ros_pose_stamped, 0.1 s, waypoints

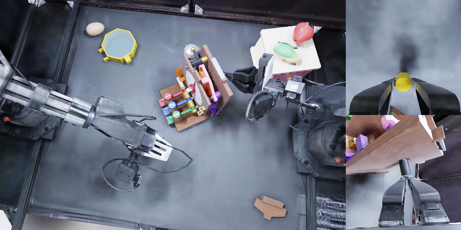R 141 -132 141, 31 87 -38, 56 16 81, 0. L -68 66 35, -1 -3 -100, 30 95 -3, 22. Camera -128 -18 718, 23 4 -97, 13 -99 -1
right_pose: {position: {x: 0.1408, y: -0.1317, z: 0.1409}, orientation: {x: -0.339, y: -0.759, z: -0.554, w: 0.042}}
right_gripper: {position: 0.0000}
left_pose: {position: {x: -0.0677, y: 0.0659, z: 0.0348}, orientation: {x: -0.151, y: -0.988, z: 0.013, w: 0.005}}
left_gripper: {position: 0.0219}

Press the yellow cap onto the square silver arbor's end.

right_pose: {position: {x: 0.1408, y: -0.1317, z: 0.1409}, orientation: {x: -0.338, y: -0.759, z: -0.555, w: 0.042}}
left_pose: {position: {x: -0.0758, y: 0.0645, z: 0.0469}, orientation: {x: -0.137, y: -0.985, z: 0.107, w: 0.021}}
left_gripper: {position: 0.0104}
